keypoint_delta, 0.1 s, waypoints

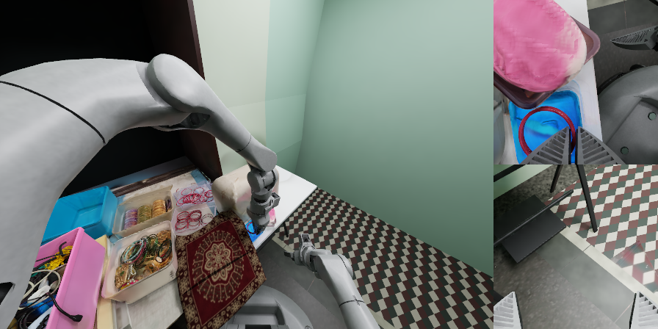R 267 850 377, 3 88 48, 100 -2 -1, 119. L 39 616 369, -3 100 5, 57 6 -82, 5. Base. Camera 651, -1 55 84, 100 2 0

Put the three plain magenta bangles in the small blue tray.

R500500500 L494516504497499503503500496 B500500500
